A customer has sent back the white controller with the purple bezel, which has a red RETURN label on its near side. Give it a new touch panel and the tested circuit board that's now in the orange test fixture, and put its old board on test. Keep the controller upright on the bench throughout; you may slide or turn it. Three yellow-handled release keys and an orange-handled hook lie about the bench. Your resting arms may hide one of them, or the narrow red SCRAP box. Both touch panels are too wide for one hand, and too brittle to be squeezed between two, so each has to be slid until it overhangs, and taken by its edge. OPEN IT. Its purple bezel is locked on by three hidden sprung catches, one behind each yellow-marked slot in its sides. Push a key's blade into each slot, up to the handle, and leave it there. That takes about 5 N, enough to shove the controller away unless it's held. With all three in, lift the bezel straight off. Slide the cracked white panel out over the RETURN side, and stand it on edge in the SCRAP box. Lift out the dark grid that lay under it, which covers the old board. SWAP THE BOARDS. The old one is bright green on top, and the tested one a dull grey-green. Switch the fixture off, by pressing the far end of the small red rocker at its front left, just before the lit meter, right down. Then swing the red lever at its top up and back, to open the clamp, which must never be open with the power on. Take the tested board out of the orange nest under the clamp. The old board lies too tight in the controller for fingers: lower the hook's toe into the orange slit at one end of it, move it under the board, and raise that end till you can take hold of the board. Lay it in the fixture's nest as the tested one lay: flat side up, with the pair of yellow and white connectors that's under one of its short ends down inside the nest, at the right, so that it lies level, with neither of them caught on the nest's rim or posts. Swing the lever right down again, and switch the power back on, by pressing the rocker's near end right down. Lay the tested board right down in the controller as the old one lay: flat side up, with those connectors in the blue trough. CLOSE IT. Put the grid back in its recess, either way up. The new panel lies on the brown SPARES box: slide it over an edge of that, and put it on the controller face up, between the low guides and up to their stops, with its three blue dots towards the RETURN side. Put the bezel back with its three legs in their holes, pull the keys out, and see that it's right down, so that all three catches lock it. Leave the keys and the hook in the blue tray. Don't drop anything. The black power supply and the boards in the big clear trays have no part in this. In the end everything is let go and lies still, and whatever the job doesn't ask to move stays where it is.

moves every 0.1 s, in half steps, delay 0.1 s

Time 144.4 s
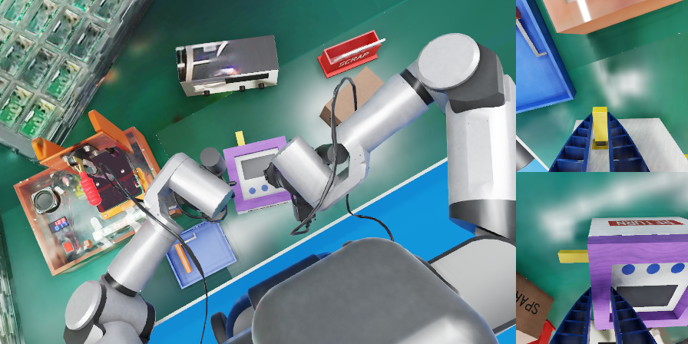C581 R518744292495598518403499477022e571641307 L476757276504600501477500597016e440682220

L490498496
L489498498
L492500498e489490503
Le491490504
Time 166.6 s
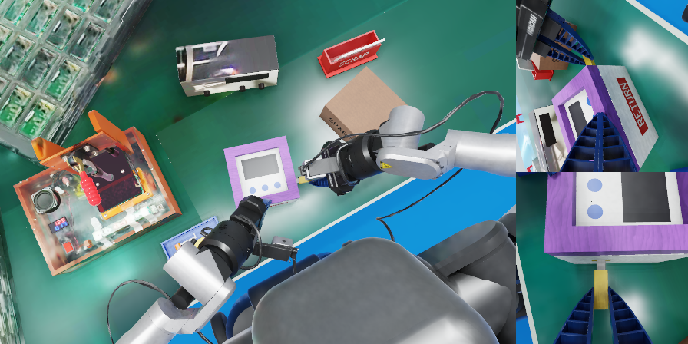C581 R534757288452587489478500598016e621660276 L507741273543573554480566427000e436690184

R516502505 L494512494
R510500504 L494512494
R504500505 L494512494
R502500504 L494512494
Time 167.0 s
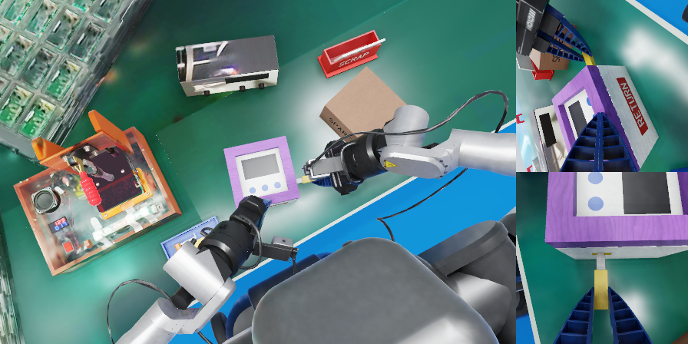C581 R535757288452587489478500598016e622658276 L507741273543573554480566427000e436690184

L494512494
L496512495
L494512494
L494512494
L494512494
L494512494
R522500506 L490482489
R543500510 L487452483
R552474469484526495490 L455438470496522510500
R549448427466552494490 L421446452490544520500
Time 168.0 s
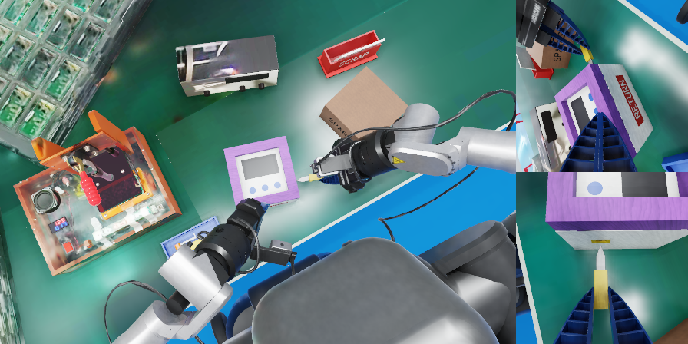C581 R543755288452587490487505599016e625654275 L504734267545576547474562426000e429683184

R518448389463546496490 L384462464493538519500
R495460378464538497490 L376474473496528510500
R450476378469520500490 L367492473499512502500e450402436
R423490388476504502490e483590462 L368500471502504497500e471418424
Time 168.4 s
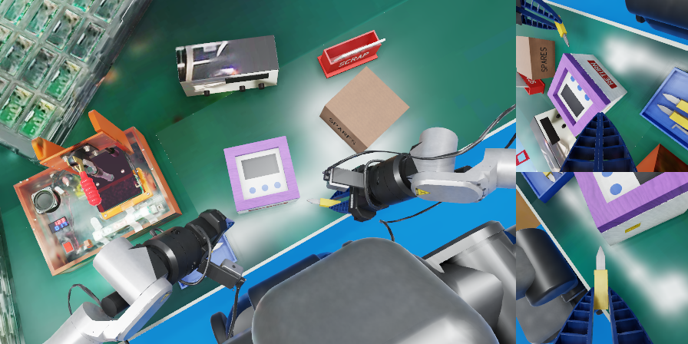C581 R543748265452586481516529594016e629652269 L480728260549580534452557434000e413661180

R389494406484494507490e455622470 L374510453500496493500
R376500422490486508490 L375510447501488491500
R365504437498478511490 L381512434501482491500
R365508448503474511490 L384512429501478491500
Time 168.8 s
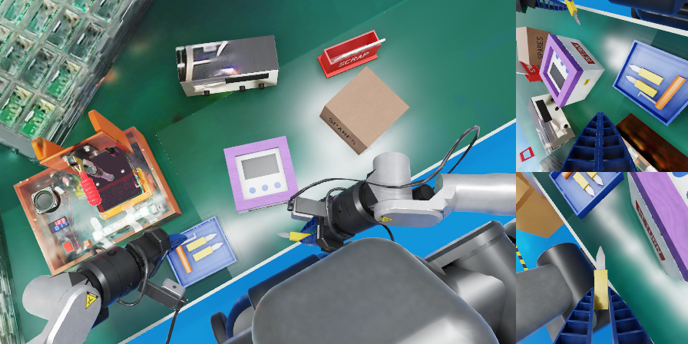C581 R521749249452583471507536593016e616673266 L456728249553576538459562434000e411646165

R363510456508470510490 L389510421501474491500
R365514464513466510490 L390508419501468494500e528462431
R365518471520460510490 L407506434497466501500e525466443
R368526478529456511490e353536511 L424502451496466502500
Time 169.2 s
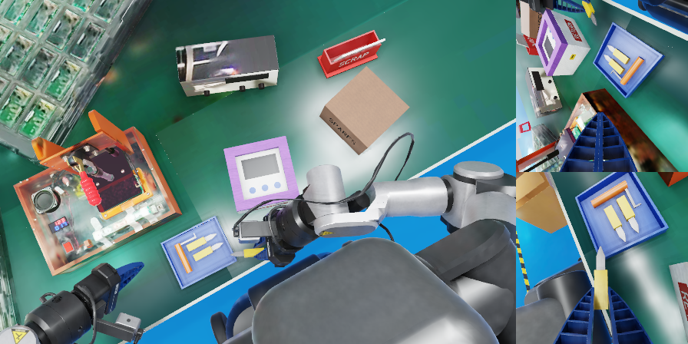C581 R494753242455583468482527595016e591688269 L434729235547573550476565428000e415637152

R397530481538454514490e385520500 L459500475499482502500
R428536487546454514490 L485504486
R465544488526474507490 L498502496
R488548488506492501490
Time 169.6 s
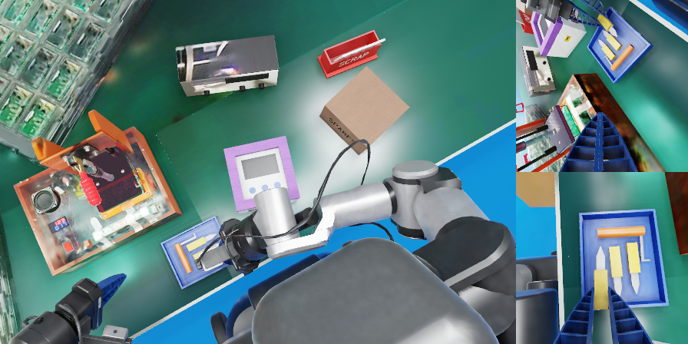C581 R478760240455587478455500589016e573692269 L430729232543573553481564426000e417634149

R502536497
R501516494
R496502495
R499500495
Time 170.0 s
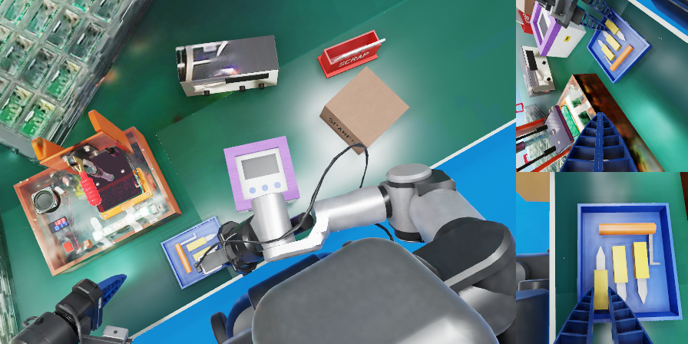C581 R478766240456587478455499589016e572692268 L430729232543573553481564426000e417634148

R498498496
R498498496
R498498496
R498498496
R498498496
R498498496
R498498496
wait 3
R500500500500500500514
R500500500500500500506
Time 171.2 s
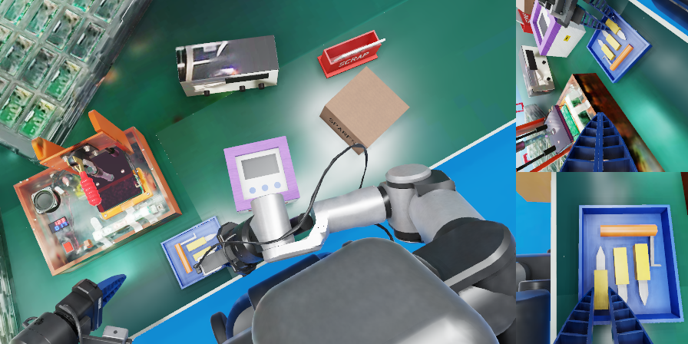C581 R478765240456587478454499589018e572692268 L430729232543573553481564426000e417634148

hold
R500498500
R500472500
R500446500
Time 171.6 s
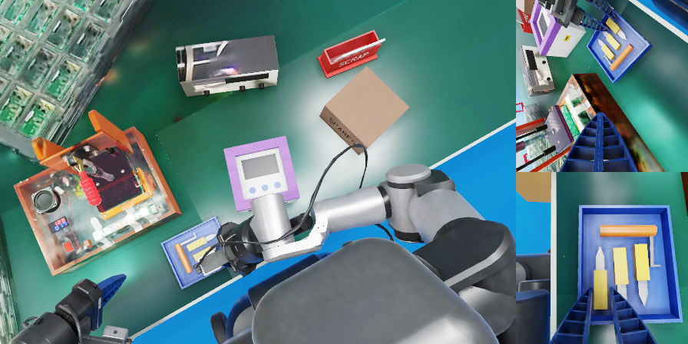C581 R478764239457587478454500589022e573692269 L430729232543573553481564426000e417634148

R519424507
R544414513
R554412514
R554410512
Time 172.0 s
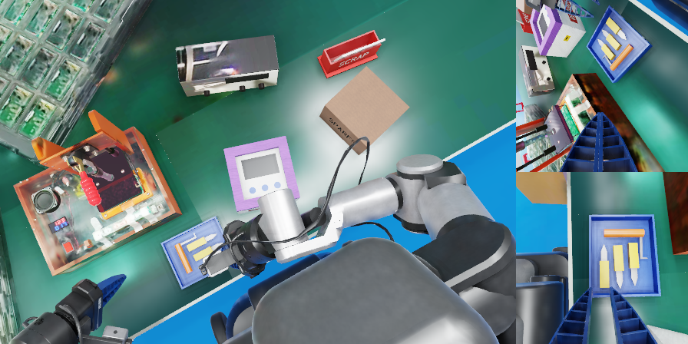C581 R485747241456587478454500589022e577688274 L430729232543573553481564426000e417634148

R554410512e536456557
R553410513e530446565
R531448514
R506482509
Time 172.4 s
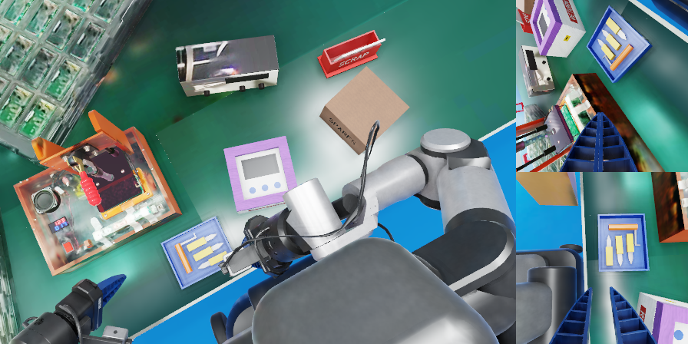C581 R495731242456587477454500589022e583682282 L430729232543573553481564426000e417634148

R500498504
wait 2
L499500497499500502540
L499502495499500502540
L502500497498500499528
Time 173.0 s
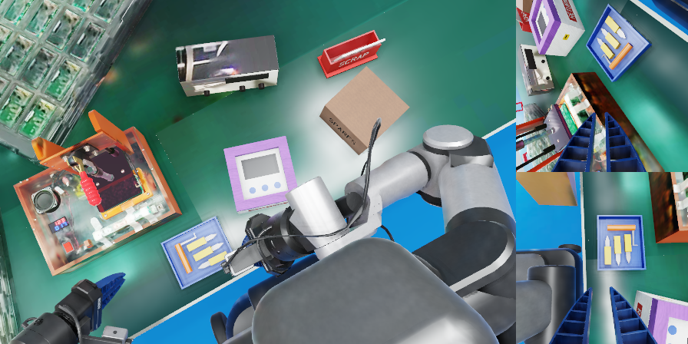C581 R495731243456587478454499589022e583681283 L429729231542574553480564426031e417633148

L503500499498500499508
hold
hold
hold
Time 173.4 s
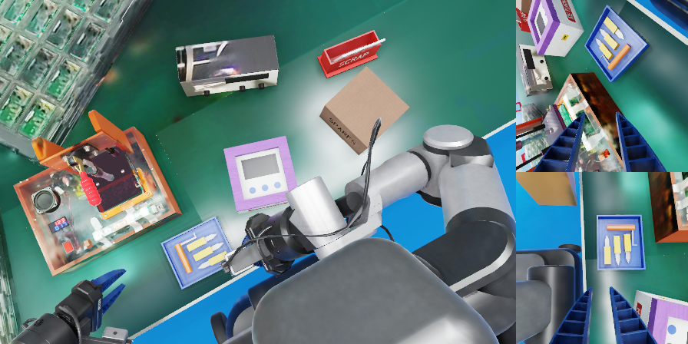C581 R495731243456587478454499589022e583681283 L429729231542574552481563425039e417633148

hold
hold
hold
hold
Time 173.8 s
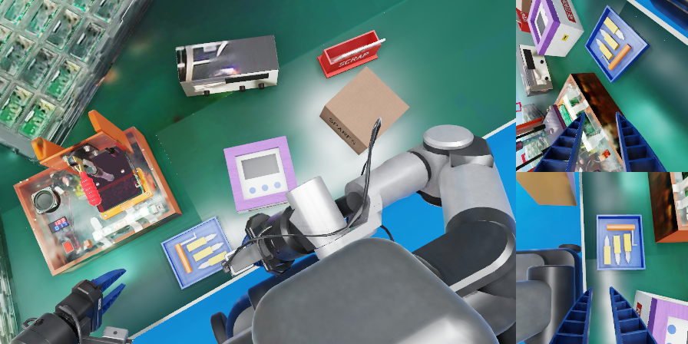C581 R495731243456587478454499589022e583681283 L429729231542574552481563425039e417633149

hold
hold
hold
hold
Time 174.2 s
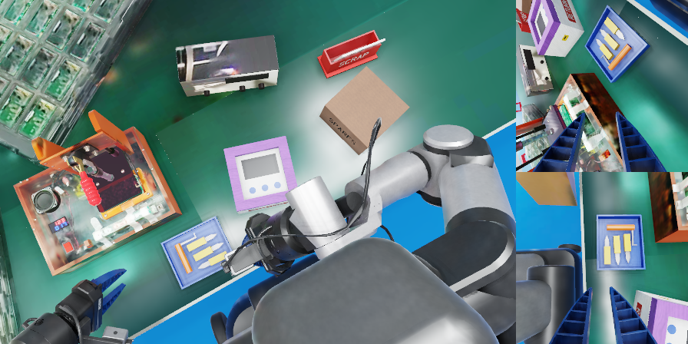C581 R495731243456587478454499589022e583681283 L429729231542574552481563425039e417633149

hold
hold
hold
hold
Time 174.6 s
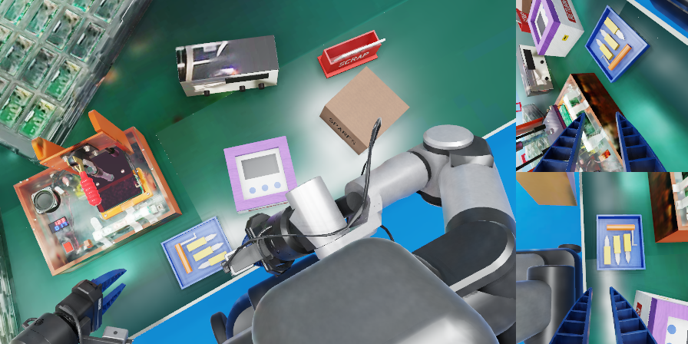C581 R495731243456587478454499589022e583681283 L429729231542574552481563425039e417633149

done
